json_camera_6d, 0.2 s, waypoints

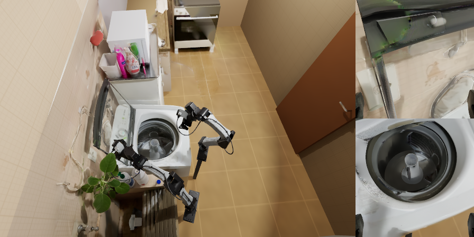R 30 26 1347, -59 28 76, 26 -82 51, 97. L -441 190 1186, -91 -33 25, 41 -78 48, 97. Camera 1939, 0 -52 -85
{"right": {"position": [0.030, 0.026, 1.347], "rotation": [-0.763, -0.497, -0.414, 0.262, -0.822, 0.505], "gripper": 0.097}, "left": {"position": [-0.441, 0.190, 1.186], "rotation": [-0.038, -0.541, -0.840, 0.410, -0.775, 0.480], "gripper": 0.097}}

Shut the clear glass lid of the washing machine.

{"right": {"position": [0.030, 0.026, 1.347], "rotation": [-0.763, -0.497, -0.414, 0.262, -0.823, 0.505], "gripper": 0.098}, "left": {"position": [-0.441, 0.190, 1.186], "rotation": [-0.039, -0.542, -0.840, 0.410, -0.775, 0.481], "gripper": 0.097}}
